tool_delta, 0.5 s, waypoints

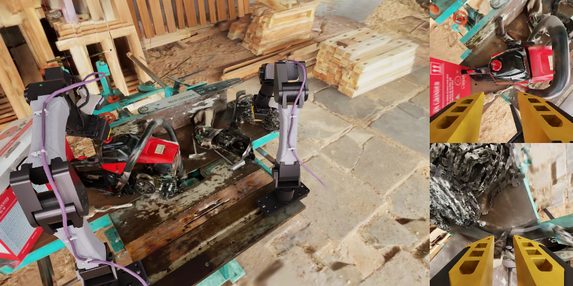R 181 757 1045, -20 97 11, 7 13 -99, 24. L -355 542 663, 10 86 50, 98 -1 -19, 47. Camera 837, 0 66 75, 100 0 0

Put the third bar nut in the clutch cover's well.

R489439546510493507499 L500500500500500500499
